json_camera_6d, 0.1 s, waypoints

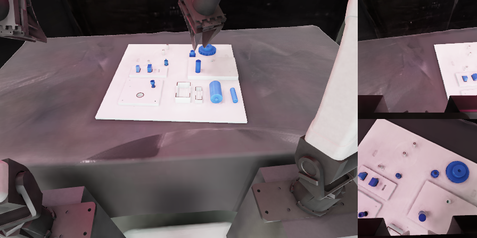R 56 -197 560, -21 28 94, 89 -33 30, 28. L -326 -184 482, 15 -19 97, 99 9 -13, 26. Camera 393, -3 -68 -73
{"right": {"position": [0.056, -0.197, 0.560], "rotation": [-0.396, -0.902, 0.175, 0.893, -0.333, 0.303], "gripper": 0.028}, "left": {"position": [-0.326, -0.184, 0.482], "rotation": [0.059, -0.979, -0.197, 0.987, 0.087, -0.134], "gripper": 0.026}}

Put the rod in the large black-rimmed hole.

{"right": {"position": [0.057, -0.193, 0.572], "rotation": [-0.394, -0.907, 0.151, 0.896, -0.342, 0.285], "gripper": 0.028}, "left": {"position": [-0.325, -0.184, 0.482], "rotation": [0.062, -0.979, -0.192, 0.988, 0.088, -0.130], "gripper": 0.026}}
